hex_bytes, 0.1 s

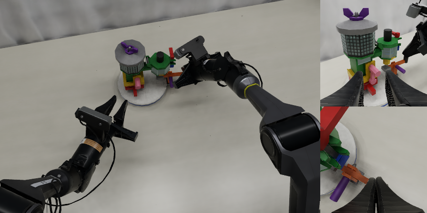R 76 908 540, -40 78 48, 79 3 62, 0. L -106 827 390, 39 17 91, 92 0 -39, 25. Camera 986, 0 91 42, 100 0 0

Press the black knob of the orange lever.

80A7FD7F58037F67F6FFF800800800800800800BE1
